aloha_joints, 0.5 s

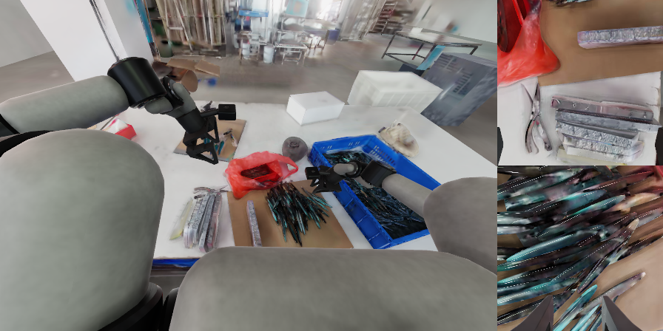R joints -3 64 -15 -121 -13 15 -66, 467 -223 132, 11 36 -93, 99 5 13, 28. L joints -28 77 -13 -145 24 51 -70, 429 149 356, 4 -42 -91, -100 -10 0, 89. Torso joints 689. Base. Camera 65 62 676, 69 -2 -72, 1 -100 4
[-0.497, 1.351, -0.230, -2.530, 0.412, 0.883, -1.222, 0.99, -0.045, 1.119, -0.257, -2.112, -0.228, 0.259, -1.160, 0.31, 0.689, 0.000, 0.000, 0.000]

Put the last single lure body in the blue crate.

[-0.497, 1.351, -0.230, -2.530, 0.412, 0.883, -1.222, 1.00, -0.334, 0.707, -0.501, -1.753, -0.513, -0.213, -1.487, 0.32, 0.689, 0.000, 0.000, 0.000]
